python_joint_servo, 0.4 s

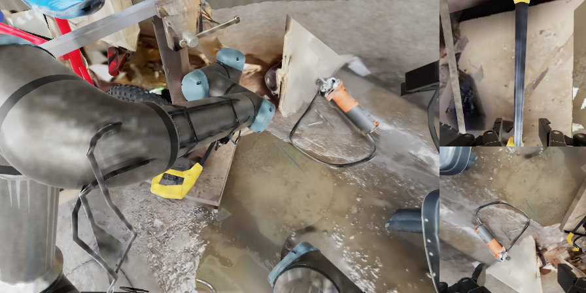R joints 44 -126 109 -94 -71 -42, 372 -341 525, 47 -1 -88, 0 100 -1, 88. L joints 53 -54 92 -106 -91 -194, 521 42 92, -30 21 -93, -40 -91 -7, 48. Camera 79 -2 850, 50 1 -87, 1 -100 -1
right.servo_j([0.775, -2.199, 1.909, -1.644, -1.243, -0.734])
right.gripper.move(0.088)
left.servo_j([0.921, -0.950, 1.602, -1.853, -1.584, -3.382])
left.gripper.move(0.048)

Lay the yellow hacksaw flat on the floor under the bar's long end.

left.servo_j([0.925, -0.932, 1.631, -1.901, -1.582, -3.378])
